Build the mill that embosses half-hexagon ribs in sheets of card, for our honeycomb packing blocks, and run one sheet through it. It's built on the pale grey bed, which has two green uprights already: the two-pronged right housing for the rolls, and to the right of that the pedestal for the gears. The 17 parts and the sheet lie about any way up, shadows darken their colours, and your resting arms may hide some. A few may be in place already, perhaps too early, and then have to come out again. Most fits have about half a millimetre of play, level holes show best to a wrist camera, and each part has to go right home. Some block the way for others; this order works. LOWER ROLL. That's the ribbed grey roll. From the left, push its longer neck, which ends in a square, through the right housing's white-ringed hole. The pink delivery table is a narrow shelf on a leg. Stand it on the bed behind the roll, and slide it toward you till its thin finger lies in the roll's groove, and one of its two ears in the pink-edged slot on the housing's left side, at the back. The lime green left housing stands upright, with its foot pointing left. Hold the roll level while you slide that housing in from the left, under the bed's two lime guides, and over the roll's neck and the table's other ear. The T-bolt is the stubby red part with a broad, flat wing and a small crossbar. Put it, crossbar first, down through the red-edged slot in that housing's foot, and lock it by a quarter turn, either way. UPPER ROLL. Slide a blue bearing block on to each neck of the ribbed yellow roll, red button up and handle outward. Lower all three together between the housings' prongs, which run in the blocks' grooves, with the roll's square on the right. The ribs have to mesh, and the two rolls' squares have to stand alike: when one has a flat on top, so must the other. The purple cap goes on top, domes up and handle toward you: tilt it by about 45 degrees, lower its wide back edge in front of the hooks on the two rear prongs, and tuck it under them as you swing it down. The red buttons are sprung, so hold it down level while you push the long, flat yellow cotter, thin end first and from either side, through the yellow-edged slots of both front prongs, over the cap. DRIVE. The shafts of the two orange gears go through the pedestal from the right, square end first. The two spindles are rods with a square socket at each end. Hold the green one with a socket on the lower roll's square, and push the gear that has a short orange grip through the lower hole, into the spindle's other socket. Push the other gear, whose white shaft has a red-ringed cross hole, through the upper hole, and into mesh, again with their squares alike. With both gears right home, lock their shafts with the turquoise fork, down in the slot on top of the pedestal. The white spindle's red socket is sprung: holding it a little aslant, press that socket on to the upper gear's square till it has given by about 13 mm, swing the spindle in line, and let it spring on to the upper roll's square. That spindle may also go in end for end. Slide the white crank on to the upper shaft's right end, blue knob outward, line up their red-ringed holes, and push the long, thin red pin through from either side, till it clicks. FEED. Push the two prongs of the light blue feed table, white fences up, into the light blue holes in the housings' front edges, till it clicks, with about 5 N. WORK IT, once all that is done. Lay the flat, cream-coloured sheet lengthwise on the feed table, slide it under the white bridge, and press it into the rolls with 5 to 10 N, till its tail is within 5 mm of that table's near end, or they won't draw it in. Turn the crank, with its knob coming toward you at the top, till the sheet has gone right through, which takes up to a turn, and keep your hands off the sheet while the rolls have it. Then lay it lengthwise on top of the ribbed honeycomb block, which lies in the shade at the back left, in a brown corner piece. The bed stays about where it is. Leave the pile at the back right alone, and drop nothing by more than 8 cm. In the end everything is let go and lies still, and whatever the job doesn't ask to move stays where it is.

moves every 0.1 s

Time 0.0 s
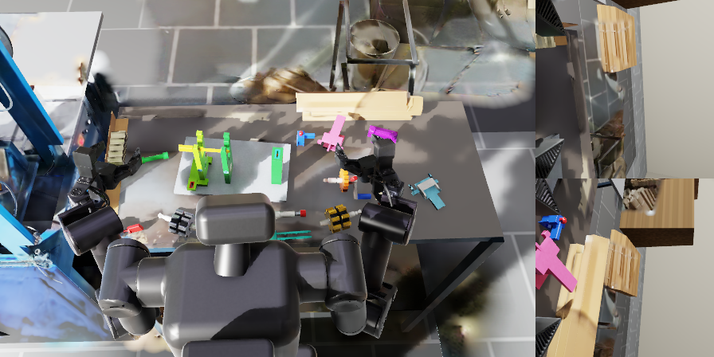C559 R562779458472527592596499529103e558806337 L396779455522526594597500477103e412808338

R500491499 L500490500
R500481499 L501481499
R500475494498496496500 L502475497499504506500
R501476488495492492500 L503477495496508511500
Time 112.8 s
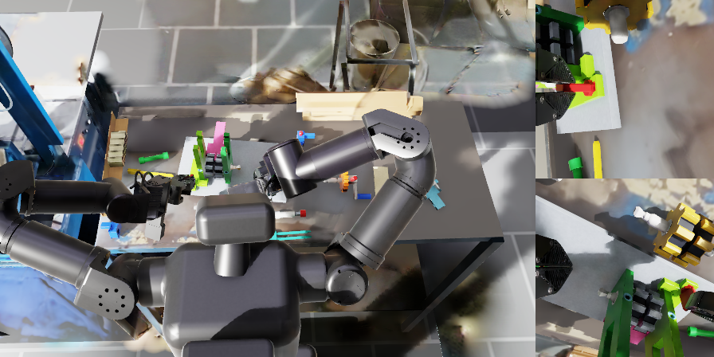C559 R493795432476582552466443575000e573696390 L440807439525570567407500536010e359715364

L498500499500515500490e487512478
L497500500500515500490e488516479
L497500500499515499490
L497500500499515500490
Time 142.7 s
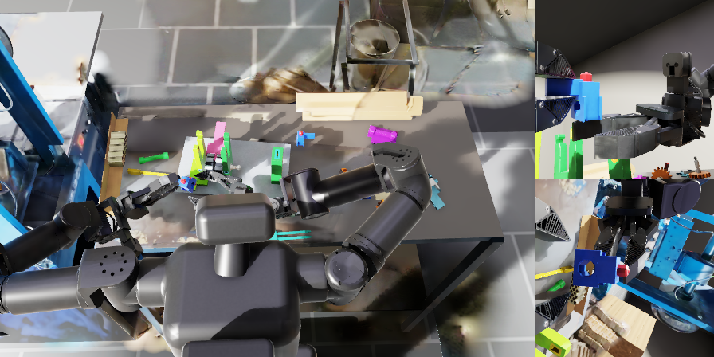C559 R447782418408516535526459587056e584735395 L440766416586468540522593529019e350739331

R500494500 L484465496498497503490
R500487500 L483465495498497503490
R500483499 L482466495498497503490
R508473504499499499500 L473466494497496504490
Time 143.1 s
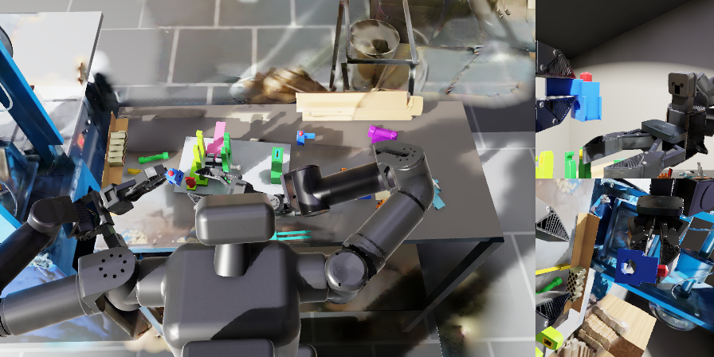C559 R447778418408517535526460588056e586732393 L433753413586474544517596524019e351737318

R515463510498499497500 L464466492497495504490
R524469518499500495500 L470492497498494504490e506487478
R528483520499500494500 L483519502497495504490e502489494
R530493523497501494500 L491535502494497503490
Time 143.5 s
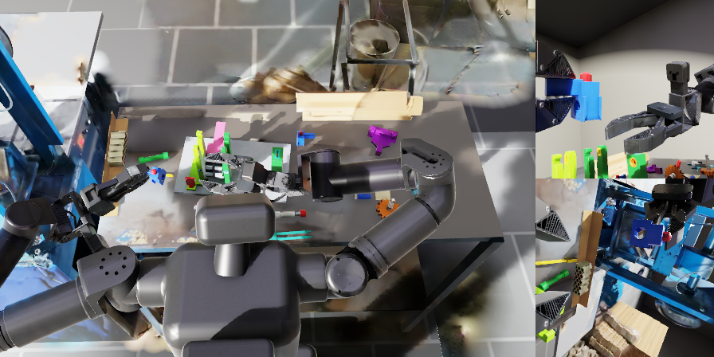C559 R457769424409526532522463590056e594724384 L424752412584480550510597521019e353733310

R530497524497501494500 L496535505495497502490
R531499524497501493500 L503536506495497502490
R532501524497501493500 L507536505495498502490
R531500524497500493491 L509537505495498502490
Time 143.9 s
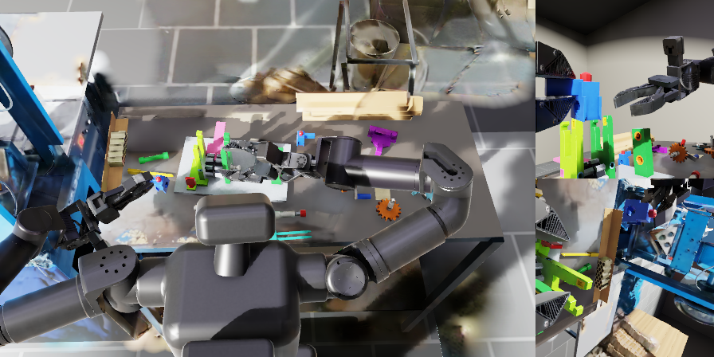C559 R469769432412536530517466592056e600721376 L424766415582486555506599515019e352734313

R532501524496500493491 L509537505495498502490
R531500524497501494493 L510537504495498502490
R531501524497501494492 L510537504495498502490
R531503523496501493494 L510537504495498502490
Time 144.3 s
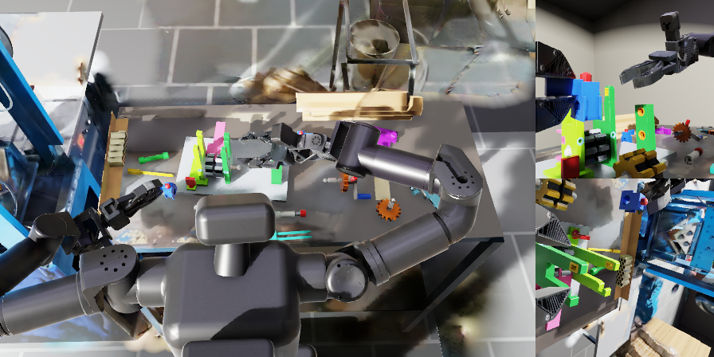C559 R481770441416546527514470594046e602720372 L427780418581492559503599510019e351736319

R531502524496501493495 L509537504495498501490e496502522
R530504523497500493493 L509537504495498501490e497503523
R531507523497500493494 L510537502494498501490
R530509522496501493495 L510536503494498501490
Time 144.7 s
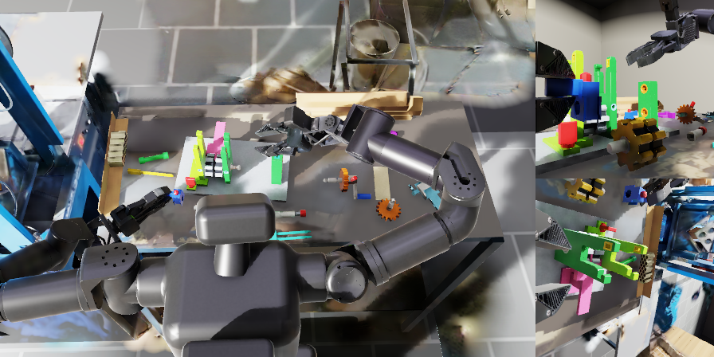C559 R494772449421556524511474596039e602718372 L430794420578497562501600504019e350737326

R529511522496501493492 L509531502496499501490
R529512522496500493494 L509526501
R529514521496500493495 L508523501498500501490
R528516521496500493495 L507518500
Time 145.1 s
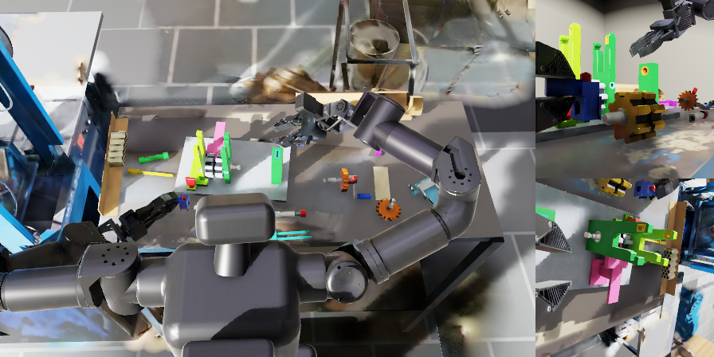C559 R506777457426564520508479597032e600717374 L433803421578500563499600501019e350741333

R527519519496500493500 L505513498
R527519519496500493500 L505510498
R527519519495500493500 L503506499
R527519519495500493500 L502503499
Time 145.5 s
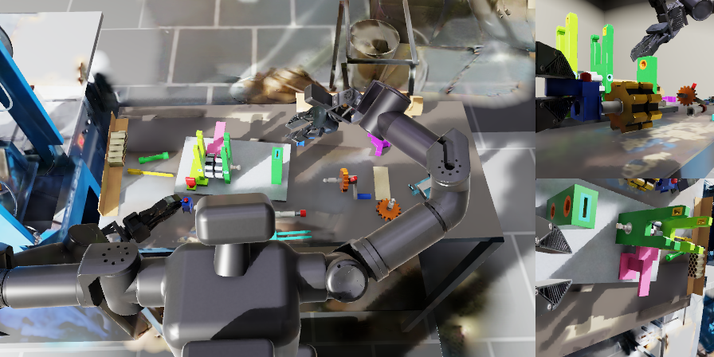C559 R517783465433572516506484599029e597716379 L434806421578501563499600500019e350742335

R527520519496500493500
R527520519496499493500
R527520519496499493500
R527520519496500492500
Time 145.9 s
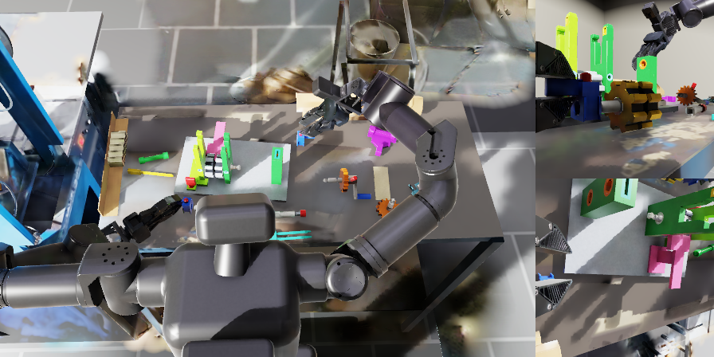C559 R528789473440579511504489599029e591717386 L434806421578501563499600500019e350742335

R527522518495500492500
R524521517495500493500
R521520515496500494500
R514514510498500496500
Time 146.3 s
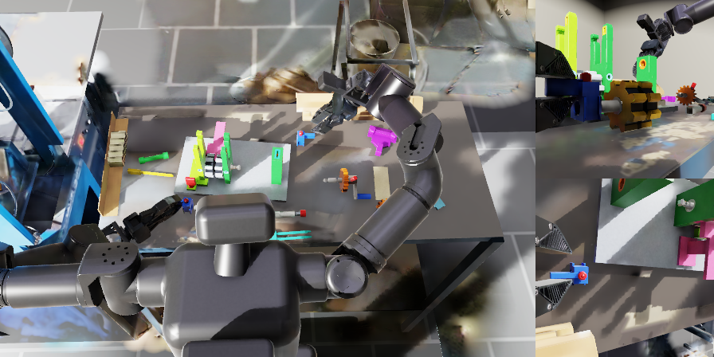C559 R537795479447584507503494600029e585720392 L434806421578501563499600500019e350742335

R509514508498500497500
R507515506
R505515506499499498500
R504513504
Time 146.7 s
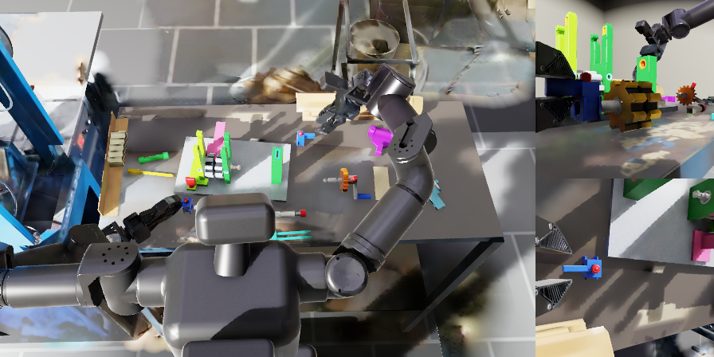C559 R540800482449586505503496600029e582723396 L434806421578501563499600500019e350742335

R502510503499500498500
R502508502
R499508501
R497509499
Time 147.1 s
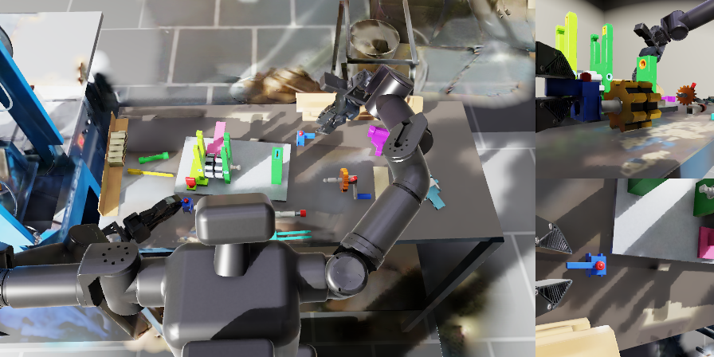C559 R541802483450587505504496600029e580725397 L434806421578501563499600500019e350742335

R495509499
R495509499
R496506499
R498503499
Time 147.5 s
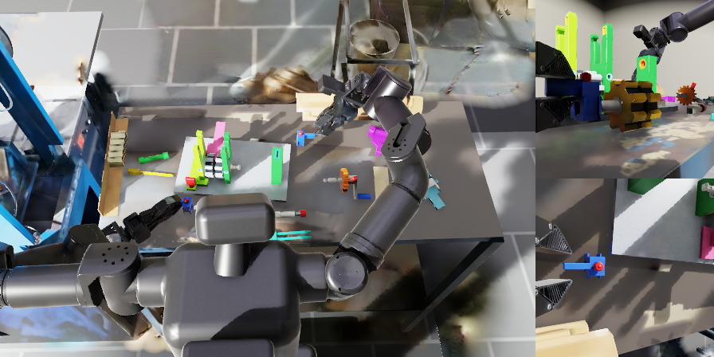C559 R540804483450587505503497600029e580725397 L434806421578501563499600500019e350742335

R498502500
R498502500
R498502500
R499502500
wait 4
R498504500
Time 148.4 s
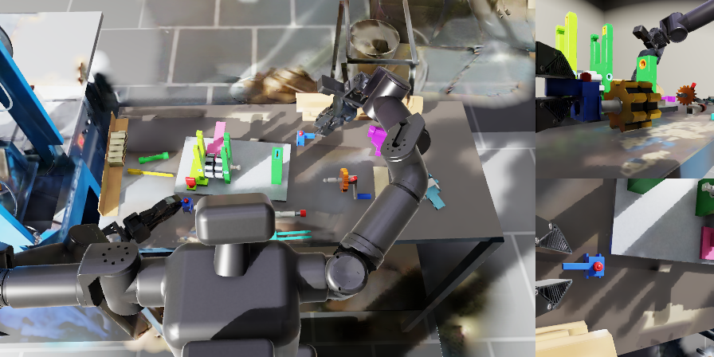C559 R540805483450587505503496600029e579726398 L434806421578501563499600500019e350742335

R496507500499500500500
R494511500498500501500
R493512500498500501500
R496510499
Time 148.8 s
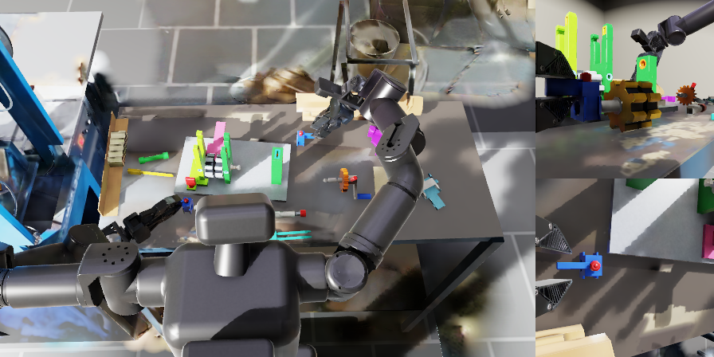C559 R538809483450587503503498600029e577728399 L434806421578501563499600500019e350742335

R496507499
R496506500
R495507500
R496507500
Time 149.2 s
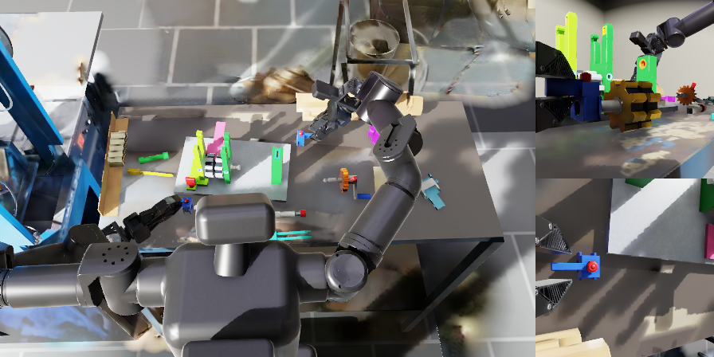C559 R536811483450587503503498600029e576729400 L434806421578501563499600500019e350742335

R496506500
R496506500
R497505500
R498503500499501500470
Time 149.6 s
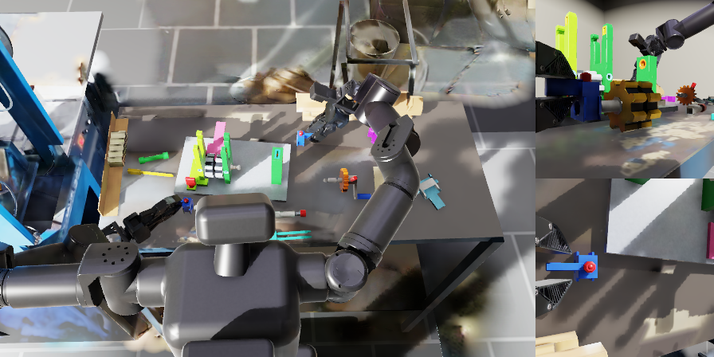C559 R535813483450587503503499600025e576730400 L434806421578501563499600500019e350742335

R499501500499501500470
R500500500500500500480
R501500500500500500491
R501500500500500500491
R501500500500500500491
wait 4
R500490500
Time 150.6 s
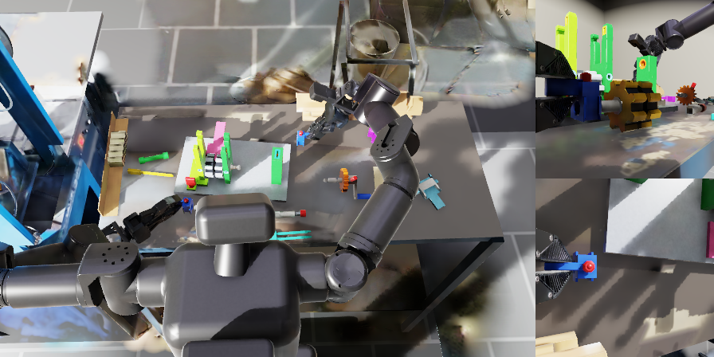C559 R535813483450587502503499600009e575730400 L434806421578501563499600500019e350742335

R500480500
R500459501
R499445501
R492440491
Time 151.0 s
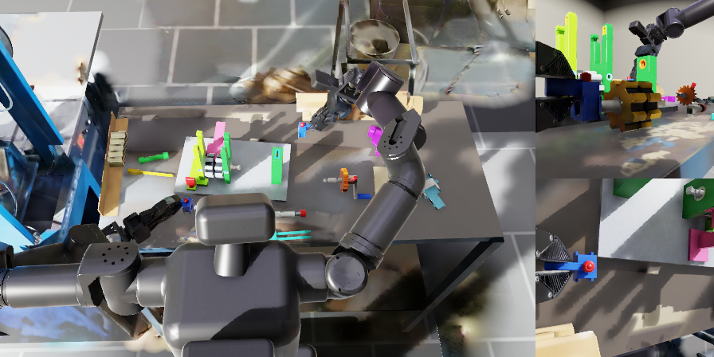C559 R535798482450587502504500600009e578722397 L434806421578501563499600500019e350742335

R485444480501501500491
R480451469
R477455464
R475459459501500501491
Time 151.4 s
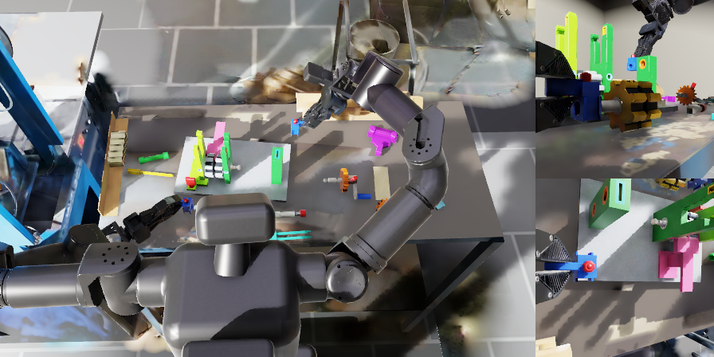C559 R527781469450587502505500600009e586709388 L434806421578501563499600500019e350742335

R475460459
R478469463501501500491
R480475469
R482480471
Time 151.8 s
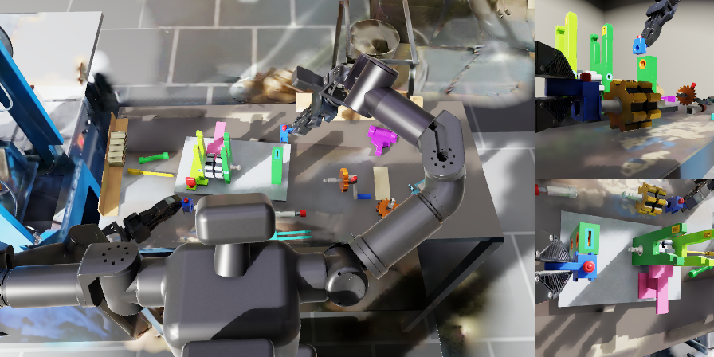C559 R518770455450586503507500600009e591702379 L434806421578501563499600500019e350742335

R488486482
R488493480
R485499473
R480499467
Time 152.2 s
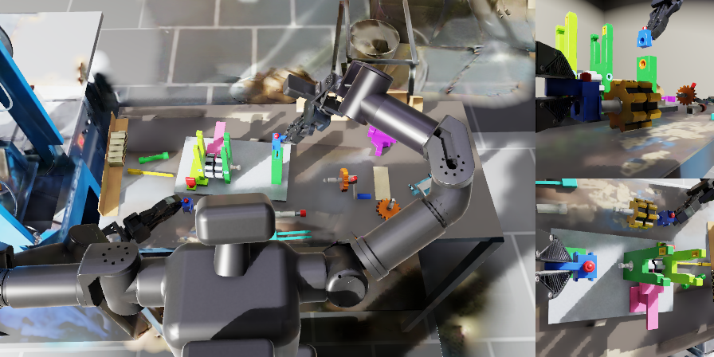C559 R512768445450586503507500600009e593700375 L434806421578501563499600500019e350742335

R487498479500500500491
R488504480
R486512476
R483516470500500499491
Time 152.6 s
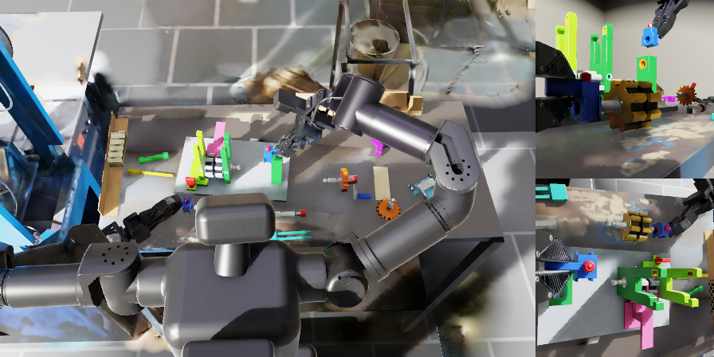C559 R506772436450586504508500600009e594700373 L434806421578501563499600500019e350742335

R489510480
R489511480
R487515477
R484519471500500500491
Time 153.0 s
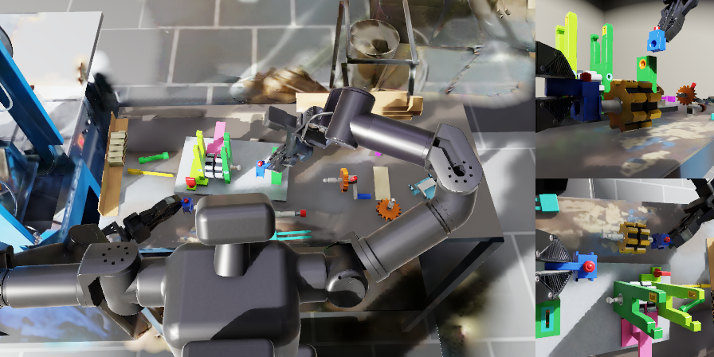C559 R501777428450586505509500600009e595701373 L434806421578501563499600500019e350742335

R490514480
R491516480
R488520478
R485524472498500500491
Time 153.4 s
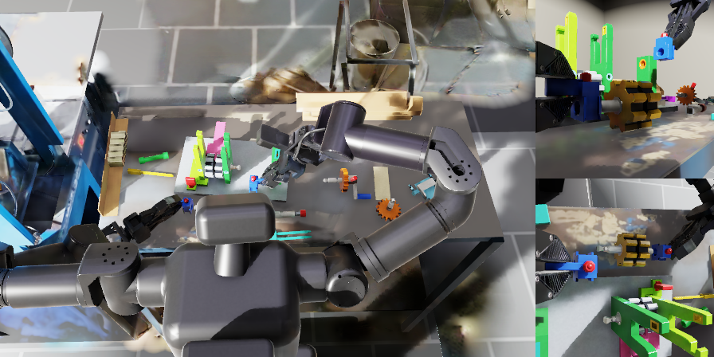C559 R496784419450586505510500600009e595702374 L434806421578501563499600500019e350742335

R490516480
R493522485
R493530488
R494534485
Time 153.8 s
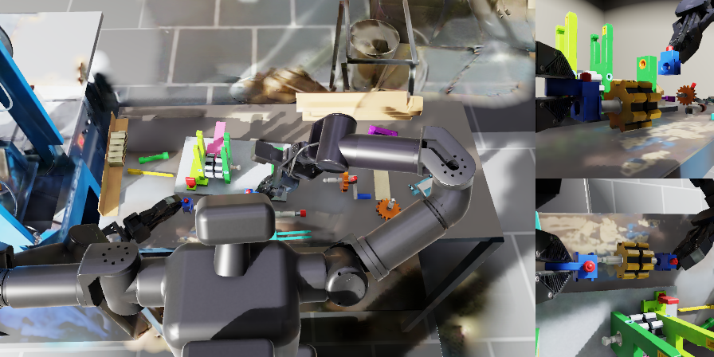C559 R493793414449586505510500600009e594705377 L434806421578501563499600500019e350742335

R496523488
R497519493
R497519498
R498519497
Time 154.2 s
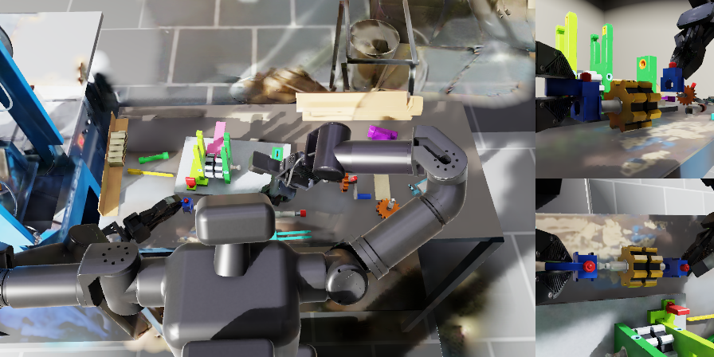C559 R491801412450586504509500600009e593708380 L434806421578501563499600500019e350742335

R499515498
R499512499
R499509500
R498508500
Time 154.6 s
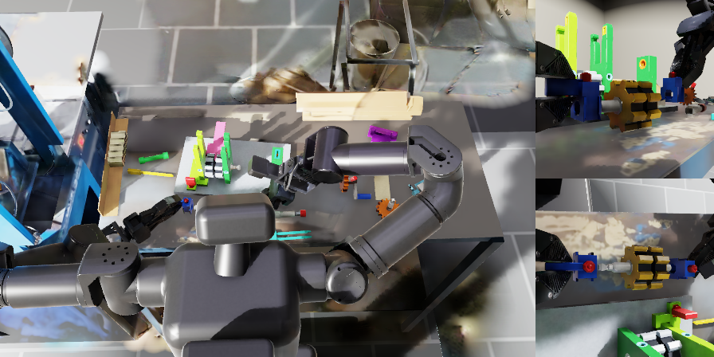C559 R491805412450586504509501600009e592710382 L434806421578501563499600500019e350742335

R497507500
R497508500
R497508500
R498505500
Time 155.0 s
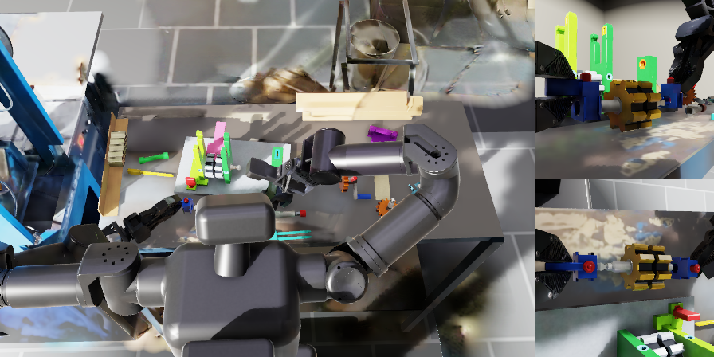C559 R490808412450586504509501600009e591710384 L434806421578501563499600500019e350742335

R500502499
hold
hold
R498500500 L502500499
R496500501 L504499499
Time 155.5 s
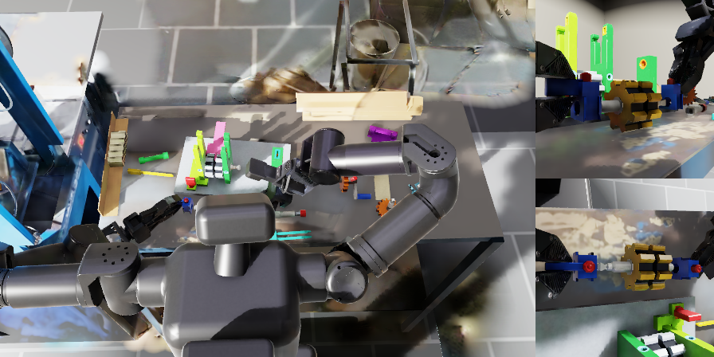C559 R489808412450586504509501600009e590710384 L434806421578501563499600500019e350742336

R493500501 L507500498
R491500501 L509500498
R490500501 L510501498
R490500501 L510500498
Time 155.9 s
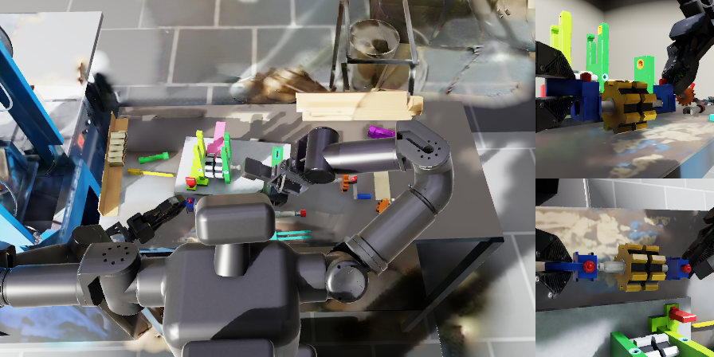C559 R486808413450586504509501600009e587710387 L437806420578501563499600500019e350742336

R490500501 L511500498
R490500501 L511500498
R490500501 L511500497
R490500501 L511500498
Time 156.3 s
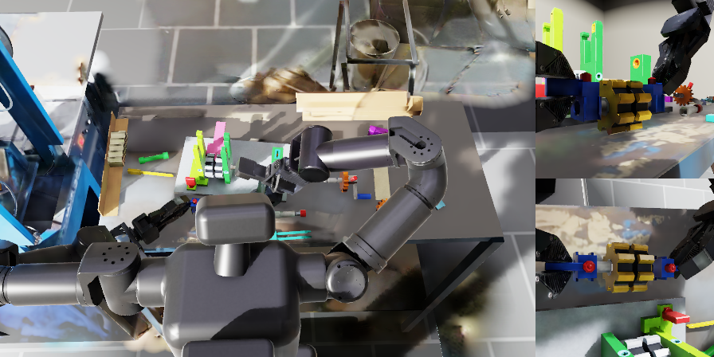C559 R482808413450586504509501600009e584709389 L441806420577501563499600500019e350743337

R490500501 L508500498
R490499501 L505500498
R490499501 L502500499
R490499501 L502499499
